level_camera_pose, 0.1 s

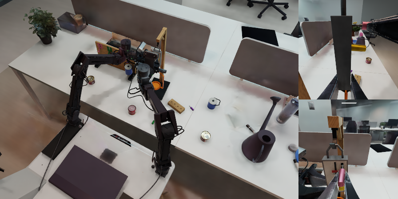R 39 834 914, 40 2 92, 92 -2 -40, 10. L 22 908 968, 92 1 -38, -38 -3 -92, 18. Camera 1189, 0 80 60, 100 0 0
R510709478540502592592498460010 L506727492592501462462497408018

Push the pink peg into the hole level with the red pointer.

R508709474540502592592498460000 L506727492592501461462497408000
